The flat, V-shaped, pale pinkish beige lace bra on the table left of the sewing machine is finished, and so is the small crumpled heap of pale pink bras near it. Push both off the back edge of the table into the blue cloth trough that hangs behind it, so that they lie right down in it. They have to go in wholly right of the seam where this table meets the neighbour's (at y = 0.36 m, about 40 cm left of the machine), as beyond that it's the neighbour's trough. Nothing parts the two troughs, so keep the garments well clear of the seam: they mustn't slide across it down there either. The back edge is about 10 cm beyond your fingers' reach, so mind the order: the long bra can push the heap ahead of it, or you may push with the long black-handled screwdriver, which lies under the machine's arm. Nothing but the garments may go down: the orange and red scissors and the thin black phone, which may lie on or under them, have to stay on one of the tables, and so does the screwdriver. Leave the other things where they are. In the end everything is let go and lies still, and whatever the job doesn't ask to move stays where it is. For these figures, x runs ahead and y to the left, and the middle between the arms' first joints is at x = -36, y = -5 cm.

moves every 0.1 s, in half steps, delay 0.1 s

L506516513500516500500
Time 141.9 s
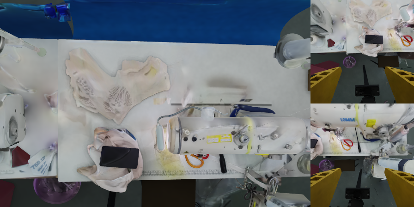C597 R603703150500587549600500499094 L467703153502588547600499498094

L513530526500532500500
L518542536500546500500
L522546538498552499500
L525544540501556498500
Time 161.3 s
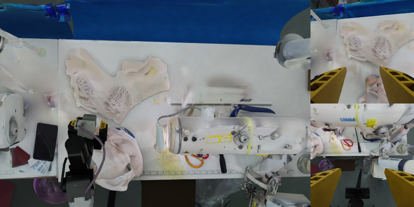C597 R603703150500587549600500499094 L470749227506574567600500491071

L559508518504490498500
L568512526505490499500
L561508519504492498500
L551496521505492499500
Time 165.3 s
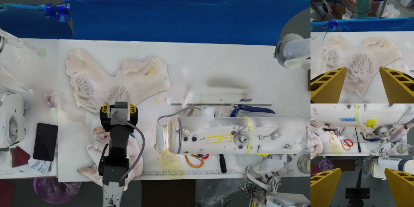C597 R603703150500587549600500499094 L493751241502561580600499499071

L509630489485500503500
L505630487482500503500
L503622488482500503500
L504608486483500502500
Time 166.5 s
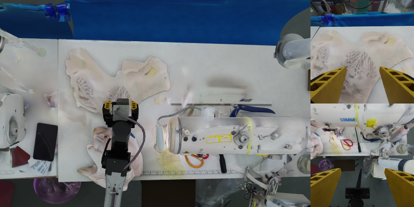C597 R603703150500587549600500499094 L493763243501562579600499499071

L504578486487502502500
L504580486487502502500
L503580483485502503500
L503574483485502503500
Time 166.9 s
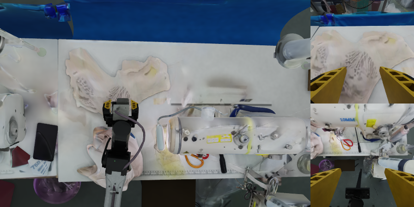C597 R603703150500587549600500499094 L493766243501562578600499499071

L502552485490500501500
L502548485490500501500
L500548484488502500500
L499544486488502500500
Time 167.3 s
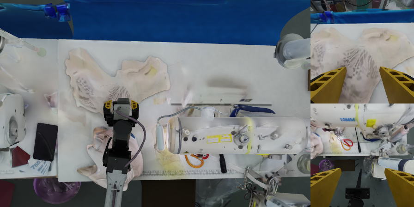C597 R603703150500587549600500499094 L494767243500562579600500500071

L499542486488500500500
L498538487491500499500
L498536487491500499500
L498536487491500499500
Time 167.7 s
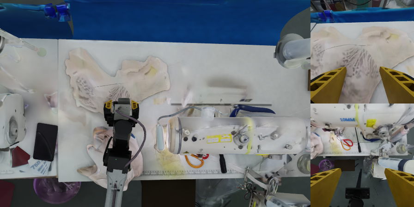C597 R603703150500587549600500499094 L494768243500562578600501499071

L498534487491500499500
L497532489491500499500
L497534489491500499500
L497532489491500499500
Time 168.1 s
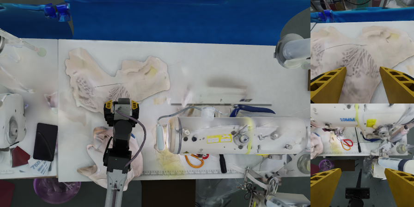C597 R603703150500587549600500499094 L494768243500562578600501499071

L497530489491500499500
L499530490492500498500
L498530492494500499500
L499530490492500498500
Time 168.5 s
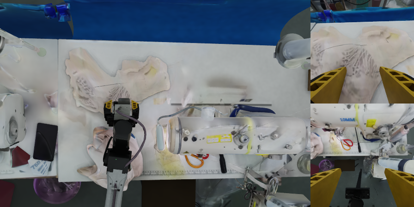C597 R603703150500587549600500499094 L494768243500562578600501499071

L497532489491500499500
L497532489491500499500
L496530491492500498500
L497530489492500498500
L499530490492500498500
L497530489492500498460
L496530491492500498460
L501528491492502498460
L504520493495502497468
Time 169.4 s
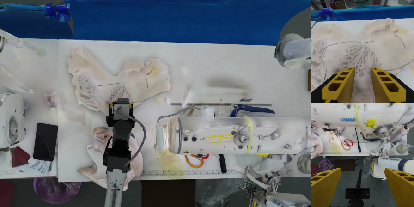C597 R603703150500587549600500499094 L493769242499562578600501500025

L503522490494502499476
L501534487489502498486
L501534487489502498486
L501532487489502498486
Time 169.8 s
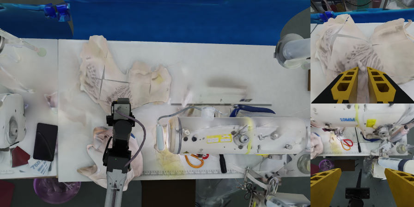C597 R603703150500587549600500499094 L494767243500561579600501500015

L510512494491504499490
L520492502494508499490
L533482522497512498490
L548474540504518498490
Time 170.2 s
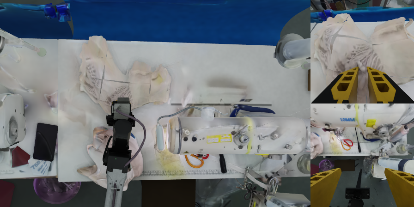C597 R603703150500587549600500499094 L494767243500564577600501500015

L558474555508522498490
L565474559511526497490
L561474562515526497490
L556472559518524497490
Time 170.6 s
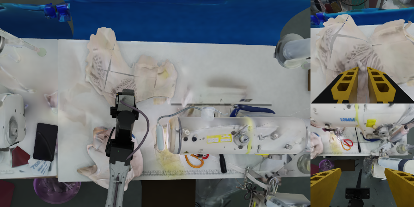C597 R603703150500587549600500499094 L500767252506562579600500492015

L544472540515520497490
L538472534517518498490
L534472534517516498490
L533474535517514498490
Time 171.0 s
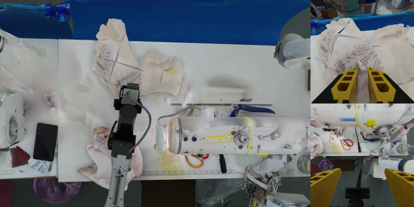C597 R603703150500587549600500499094 L503768258511557581599499487015

L530474532517514498490
L523458528517510498490
L521458527517510498490
L521458527517510498490
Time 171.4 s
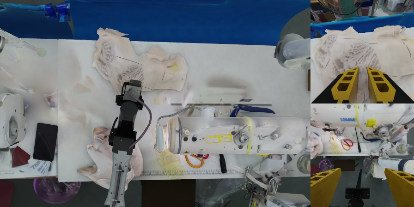C597 R603703150500587549600500499094 L505770261514555583599499483015

L521458527518510497490
L519458527518510497490
L517458522515508497490
L513458517513506498490
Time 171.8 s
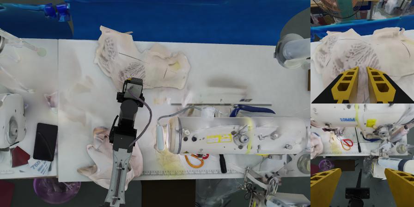C597 R603703150500587549600500499094 L506770264517551584598499481015

L511458513512506500490
L510456511512504500490
L510456511510504499490
L510458511510504499490
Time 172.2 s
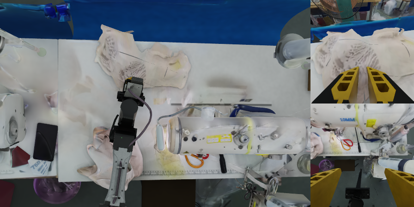C597 R603703150500587549600500499094 L507770264517551584598499481015

L508458510510504499490
L508460507509504501490
L506460506509502501490
L505462508509502501490
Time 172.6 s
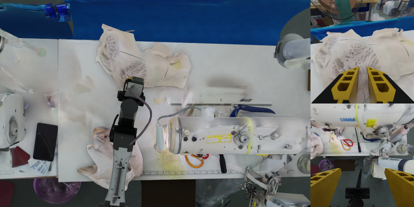C597 R603703150500587549600500499094 L507769264519550584598499479015

L503462506507500500490
L503464506507500500490
L499470506507498500490
L495476504
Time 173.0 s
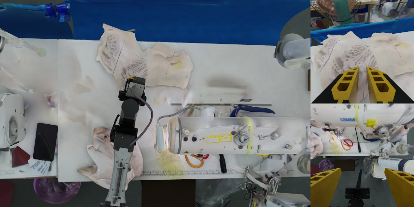C597 R603703150500587549600500499094 L508768265520549585597499478015

L492478505
L494480503
L494482503
L494484503
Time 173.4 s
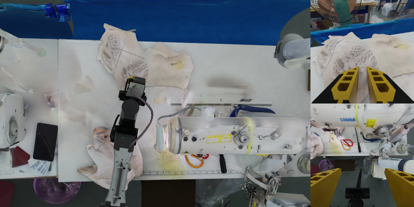C597 R603703150500587549600500499094 L509767265520548585597499478014

L495484501
L495484501
L496488500
L496488500
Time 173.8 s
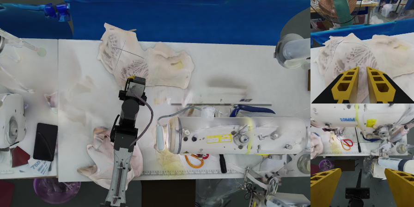C597 R603703150500587549600500499094 L509767265520547586597500478014

L496490500
L496496500
L496502500
L497506498
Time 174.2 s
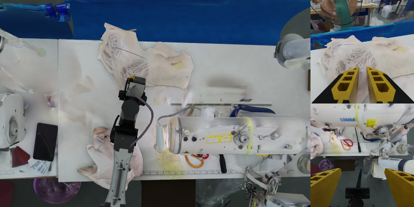C597 R603703150500587549600500499094 L508764265520547586598500478014

L497506498
L498506499
hold
hold
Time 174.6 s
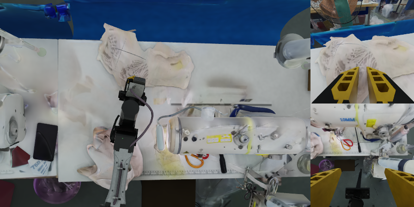C597 R603703150500587549600500499094 L508766265519548586598500478014

hold
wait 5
L499498502500500500537
L499498502500500500537
L500498500500500500526
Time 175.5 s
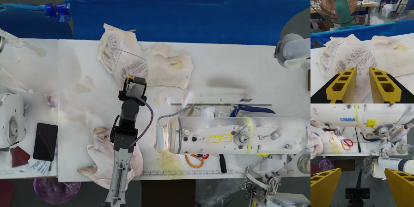C597 R603703150500587549600500499094 L508766265519548586598500478049

hold
hold
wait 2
L500458496503500499500
L500420493505502499500
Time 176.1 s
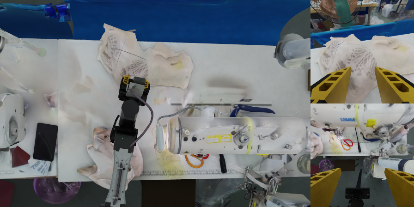C597 R603703150500587549600500499094 L508765265519548586598500478050

L496394484508502498500
L496390475508502498500
L490430457498508499500
L482472443487512502500
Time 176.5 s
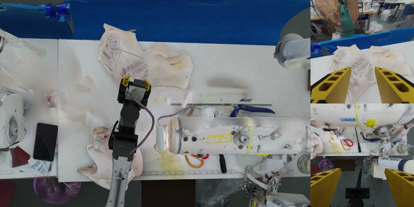C597 R603703150500587549600500499094 L508745262520543588598500478050

L473504431481516505500
L464512423478518506500
L470510433481518505500
L468506432485524505500
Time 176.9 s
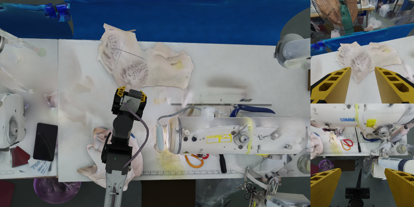C597 R603703150500587549600500499094 L502742251522551583596500474050

L468510428488532505500
L468518428488534505500
L464520428491538504500
L463524425491540504500
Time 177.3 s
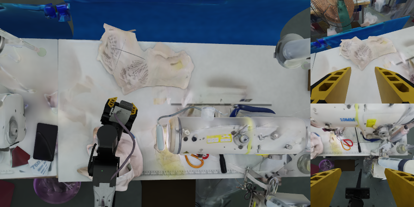C597 R603703150500587549600500499094 L494740241530555578593502463050

L465526421491544504500
L465522421494544503500
L466520420494546503500
L469518419495546501500
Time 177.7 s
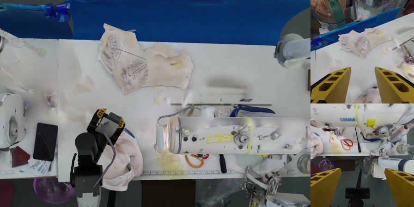C597 R603703150500587549600500499094 L485742230540561569586501449050

L468516421497548501500
L466514420499548502500
L468514421500548500500
L467510422502548501500
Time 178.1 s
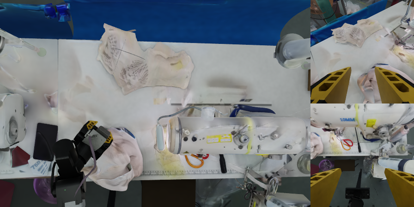C597 R603703150500587549600500499094 L476743218550565556575499434050

L466506427504548500500
L465494438512548500500
L460488446516546500500
L458496445514546499500
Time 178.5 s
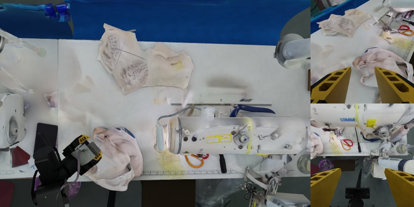C597 R603703150500587549600500499094 L468743204559569542562496421050

L456510449512546500500
L455528450510546499500
L455544450508546498500
L457546454508542498500
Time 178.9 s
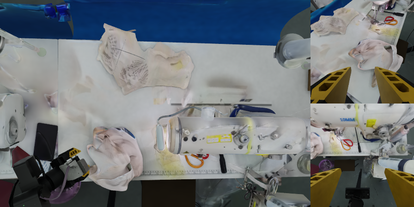C597 R603703150500587549600500499094 L460741193565570529545495411050

L461556456511538497500
L465564456511532497500
L472570458506526494500
L485564466498518492500
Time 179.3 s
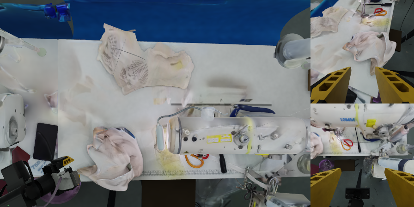C597 R603703150500587549600500499094 L453744186567570524531503405050

L493568468494514490500
L498566468492512490500
L496566467490510489500
L495562469490508489500
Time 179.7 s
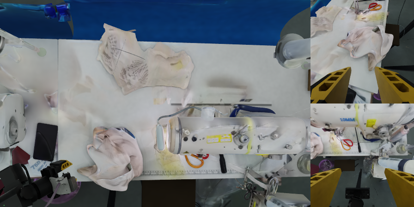C597 R603703150500587549600500499094 L451748182568571521524505403050

L497560473491506488500
L501558475489506487500
L502556478489504487500
L502556478489504487500
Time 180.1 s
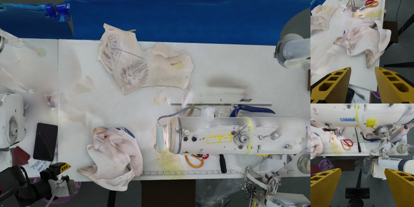C597 R603703150500587549600500499094 L450751180568571519521506402050

L503554476489504487500
L502550480489504487500
L502542485491502488500
L503536488491502488500
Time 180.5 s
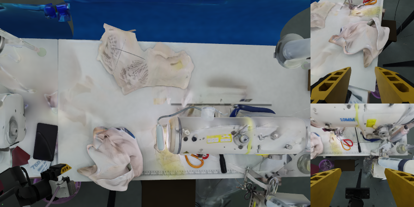C597 R603703150500587549600500499094 L450753178568571517520504402050

L504536489492502486500
L504534489492502486500
L503534490492502486500
L505532491494502487500
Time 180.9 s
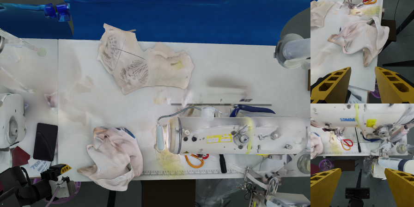C597 R603703150500587549600500499094 L450755177569571516521502402050

L505522496497502489500
L503508499501502491500
L503498502503502495500
L501498503503502495500
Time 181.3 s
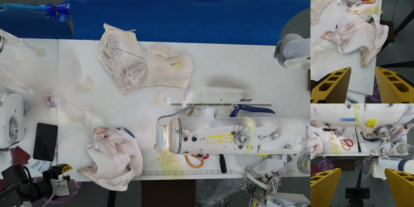C597 R603703150500587549600500499094 L450758176571569514521499402050

hold
hold
hold
hold
